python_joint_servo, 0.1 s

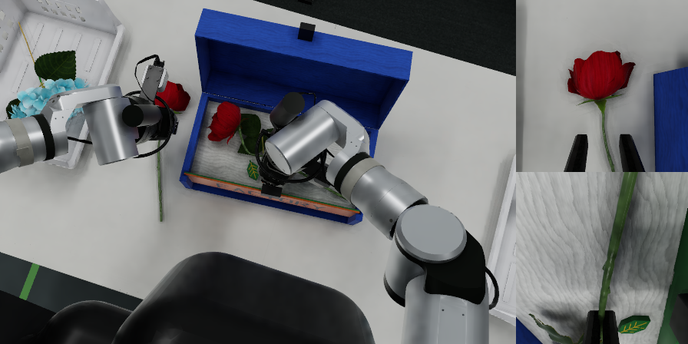R joints -84 -19 83 -53 -80 54 59, 389 28 94, 1 18 -98, -100 5 0, 4. L joints -52 62 -66 -90 41 47 26, 396 292 90, 35 2 -94, 7 -100 0, 31. Camera 168 -9 1071, 19 6 -98, 30 -95 0
right.servo_j([-1.459, -0.330, 1.449, -0.921, -1.404, 0.940, 1.027])
right.gripper.move(0.004)
left.servo_j([-0.906, 1.087, -1.143, -1.568, 0.720, 0.813, 0.462])
left.gripper.move(0.031)

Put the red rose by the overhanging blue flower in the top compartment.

right.servo_j([-1.451, -0.317, 1.452, -0.903, -1.402, 0.932, 1.021])
right.gripper.move(0.024)
left.gripper.move(0.030)
